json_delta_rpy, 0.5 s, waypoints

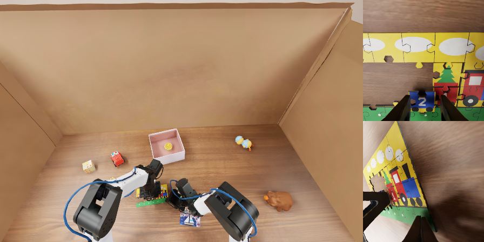R 259 32 14, 26 68 -68, -27 -63 -73, 2. L 282 110 20, -1 0 -100, 11 -99 0, 28. Camera -47 -32 909, 70 -3 -72, -6 -100 -1

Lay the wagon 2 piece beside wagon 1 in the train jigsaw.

{"right": {"position": {"x": -0.9, "y": -2.0, "z": -3.7}, "rotation": {"roll": -1.0, "pitch": 0.4, "yaw": -0.3}, "grip": 0.03}, "left": {"position": {"x": 5.2, "y": 3.8, "z": 14.1}, "rotation": {"roll": -1.4, "pitch": 0.6, "yaw": 0.0}, "grip": 0.28}}
